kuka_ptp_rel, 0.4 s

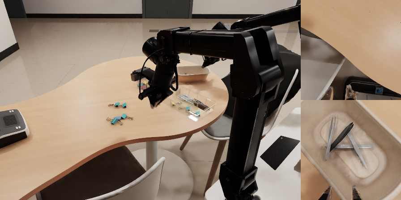R joints 11 112 91 -33 -5 3, 500 -201 94, 52 18 -84, 18 -98 -10, 21. L joints -8 93 82 -63 -5 -10, 350 276 142, 26 5 -96, 7 -100 -4, 14. Camera -119 709 565, 63 -56 -53, -66 -75 0

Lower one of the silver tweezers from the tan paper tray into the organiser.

R: PTP_REL {A1 -0.40, A2 14.37, A3 23.70, A4 -15.29, A5 -3.98, A6 -1.03}
R: GRIP(20.4)
L: PTP_REL {A1 7.85, A2 0.53, A3 0.80, A4 -0.58, A5 3.11, A6 7.50}
L: GRIP(13.9)
